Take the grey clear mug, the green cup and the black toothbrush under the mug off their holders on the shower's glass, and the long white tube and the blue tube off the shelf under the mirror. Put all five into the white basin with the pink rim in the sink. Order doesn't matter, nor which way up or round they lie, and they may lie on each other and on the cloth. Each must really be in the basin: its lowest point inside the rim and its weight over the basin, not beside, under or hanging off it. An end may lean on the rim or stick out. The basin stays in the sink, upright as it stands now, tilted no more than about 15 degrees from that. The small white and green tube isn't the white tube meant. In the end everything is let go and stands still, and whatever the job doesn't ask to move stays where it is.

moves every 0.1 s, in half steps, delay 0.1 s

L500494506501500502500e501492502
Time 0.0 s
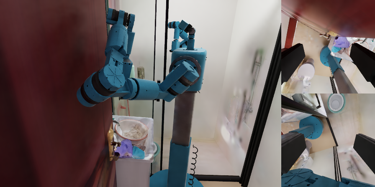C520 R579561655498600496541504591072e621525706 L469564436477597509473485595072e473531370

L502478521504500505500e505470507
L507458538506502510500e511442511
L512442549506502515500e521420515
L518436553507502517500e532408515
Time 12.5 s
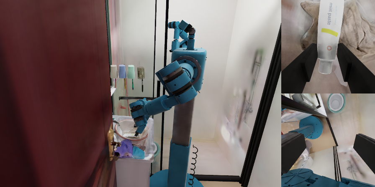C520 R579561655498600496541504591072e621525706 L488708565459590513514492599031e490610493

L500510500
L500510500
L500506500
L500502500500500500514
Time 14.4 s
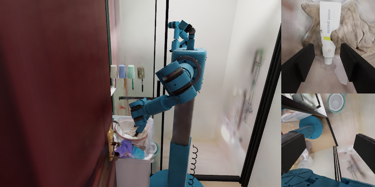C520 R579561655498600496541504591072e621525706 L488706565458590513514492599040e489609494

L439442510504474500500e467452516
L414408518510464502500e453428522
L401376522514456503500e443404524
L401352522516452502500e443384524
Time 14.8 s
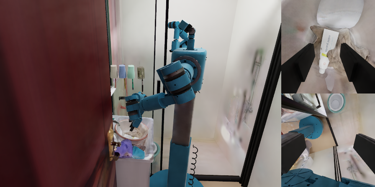C520 R579561655498600496541504591072e621525706 L474692567456589508491487599040e482597496

L404330524518448501500e447366524
L419314525522446502500e458356519
L438300523524446501500e469346513
L462300518524450501500e482346509
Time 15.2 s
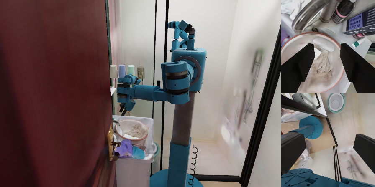C520 R579561655498600496541504591072e621525706 L456655571454589502452474584040e471569500

L482304514524452501500e495350504
L498322510522458500500e508364499
L513340505519466499500e515378494
L519368503517474499500e516400491
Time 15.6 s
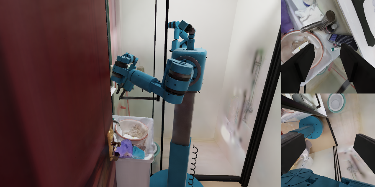C520 R579561655498600496541504591072e621525706 L454616573455590501426463557040e470540501

L518402501513480499500e517426493
L511446500506490500500e511458495
L504480500e504484498
L500496500
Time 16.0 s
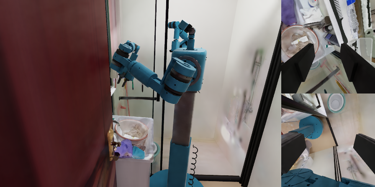C520 R579561655498600496541504591072e621525706 L457598573456590502420459544040e473525500

hold
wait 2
L454512482500482504500e492510497
L353540433499446513500e476534488
L294558384498424522500e463554479
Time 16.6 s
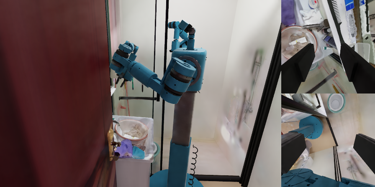C520 R579561655498600496541504591072e621525706 L449600570453588497416457534040e472527499

L338546390497440519500e468546481
L436522449497476508500e488520492
L490504491
hold
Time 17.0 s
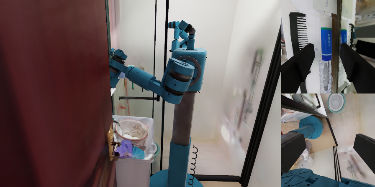C520 R579561655498600496541504591072e621525706 L422608553449583479415448505040e467534496

hold
hold
L490508498500498500494
L482516494500498500494
L487514495
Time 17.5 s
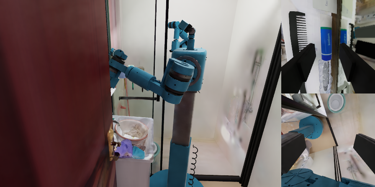C520 R579561655498600496541504591072e621525706 L421609553449583478414448505036e467535496

L490516498
L487520501
L487520501
L493514499
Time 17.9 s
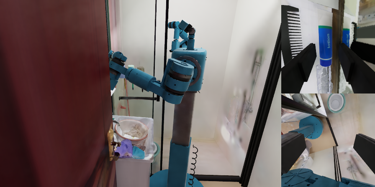C520 R579561655498600496541504591072e621525706 L419612553449583478414449505035e466537496

L495510498
L496508500
L504506500500500489500
L515506500500500478500
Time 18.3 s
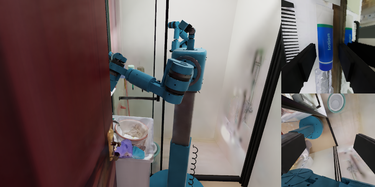C520 R579561655498600496541504591072e621525706 L418614553450584478414450505035e466539497

L513504501499498481500
L504502500499498492477
L501500502502500499477
L500500500502500499485
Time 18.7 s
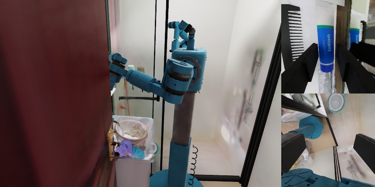C520 R579561655498600496541504591072e621525706 L419615552459588477409458505028e467541498

L500500500500500500486
L500500500500500500486
L506490500
L511478500
L511474500
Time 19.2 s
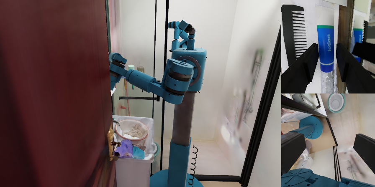C520 R579561655498600496541504591072e621525706 L420614552459588478409459505027e466540497

L509474501
L509478501
L504488500
hold
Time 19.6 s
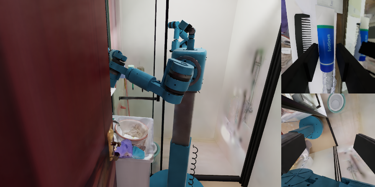C520 R579561655498600496541504591072e621525706 L422609552459588478409459505027e467537497

hold
hold
L529490523500512496490e505488502
L602460575505544485490e516460508
L683428613506578478490e530432509
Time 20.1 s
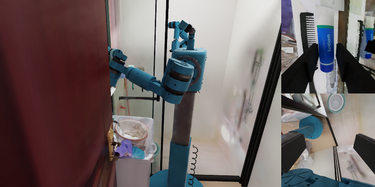C520 R579561655498600496541504591072e621525706 L428607557461590482408462512027e468534497

L730414606504592479490e540420514
L722422571501584482490e541428511
L651450531501556491490e528452506
L556480509501522497490e512482502
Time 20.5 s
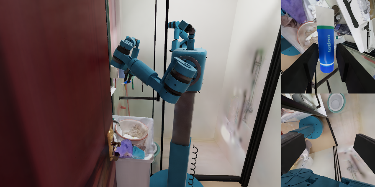C520 R579561655498600496541504591072e621525706 L473591575471596506428474564027e475520499

L509496501
hold
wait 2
L494510502e499508503
L483536505498506501490e489530505
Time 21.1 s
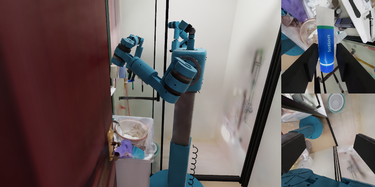C520 R579561655498600496541504591072e621525706 L477590576472596508432475568027e475519499

L467572509496512500490e479560507
L457610511495518498490e472590505
L454646508493522499490e468618502
L461676499491526499490e474640500
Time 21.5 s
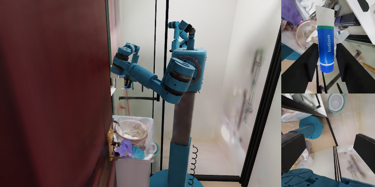C520 R579561655498600496541504591072e621525706 L469608578472596508440476577027e471534500

L474702489488530498490e482656494
L490716476487534499490e498664490
L509722464485538500490e512666482
L530726453484540498490e529666475
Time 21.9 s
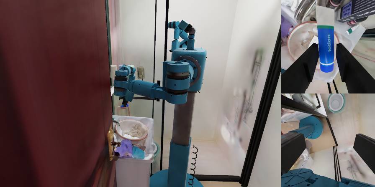C520 R579561655498600496541504591072e621525706 L463651576473596507462482591027e469566498

L553714446483538496490e542656472
L568694439484538498490e552640470
L578668442488536496490e553620467
L574634448490530496490e551594470
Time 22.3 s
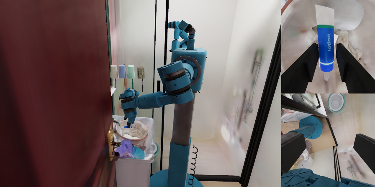C520 R579561655498600496541504591072e621525706 L473694566475597505491493599027e477596493

L557594459492522497490e541566479
L539556475495512498490e527538487
L517522489e512514497
L506504498
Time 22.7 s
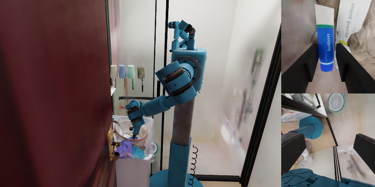C520 R579561655498600496541504591072e621525706 L483711558477597503505498600026e484610488

hold
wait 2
L500506500
L500512500
L500514500
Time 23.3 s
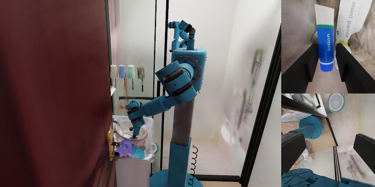C520 R579561655498600496541504591072e621525706 L483712558477597504505497600026e485610488

L500512500
L500510500
L500510500
L500510500
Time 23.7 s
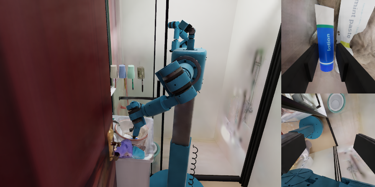C520 R579561655498600496541504591072e621525706 L483714558477597504505497600026e486611489

L500506500
L500502500500500500514
L500500500500500500511
hold
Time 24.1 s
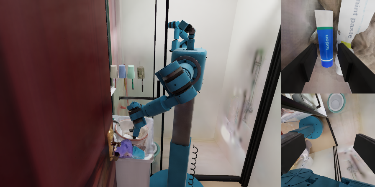C520 R579561655498600496541504591072e621525706 L483716558477597504505497600035e487612489

hold
hold
hold
L500488500
L502476499
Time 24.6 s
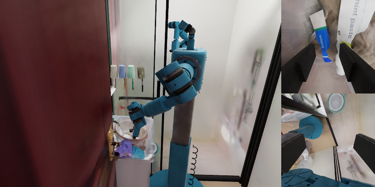C520 R579561655498600496541504591072e621525706 L483715558477597503505498600037e486611489

L500478500
L498490501
hold
hold
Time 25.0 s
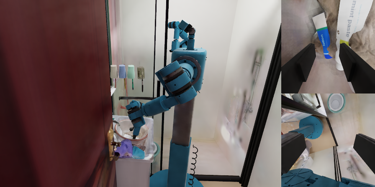C520 R579561655498600496541504591072e621525706 L483712558476597503505498600037e485610489

hold
L497498503e498496501
L493486509503494497500e491488504
L489470520507488495500e481476506
L483454531508484494500e474464511
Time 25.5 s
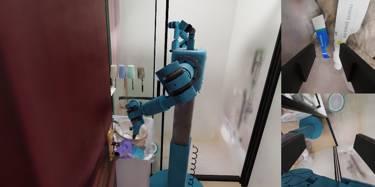C520 R579561655498600496541504591072e621525706 L483710560478597504502496600037e483608489

L479440537511480491500e467452514
L475426545513476490500e460440512
L476412551515472489500e461428516
L476398557517470489500e459418515
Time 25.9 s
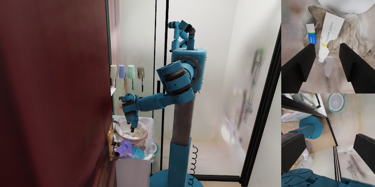C520 R579561655498600496541504591072e621525706 L479696568485598510484488598037e476597492

L481384558517468484500e460408514
L484370561519464483500e462398512
L486360560519464483500e468392511
L493352561518464482500e473388509
